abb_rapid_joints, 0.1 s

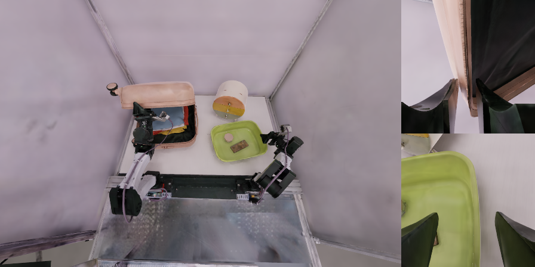R joints -43 70 28 14 -57 -10, 304 -405 132, 93 27 -25, 21 -95 -22, 64. L joints -3 51 33 39 -11 92, 328 354 381, 93 14 34, 34 2 -94, 17. Camera -165 19 969, 49 1 -87, 2 -100 0
T_ROB_R: MoveAbsJ [-43.5,69.6,28.2,14.0,-56.6,-10.4], vmax, fine, tool0;
T_ROB_R: g_MoveTo 63.9;
T_ROB_L: MoveAbsJ [-3.1,51.3,32.8,38.7,-10.9,92.2], vmax, fine, tool0;
T_ROB_L: g_MoveTo 17.1;

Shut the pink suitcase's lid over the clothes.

T_ROB_L: MoveAbsJ [-5.0,49.2,31.8,38.8,-11.8,93.7], vmax, fine, tool0;
T_ROB_L: g_MoveTo 46.3;
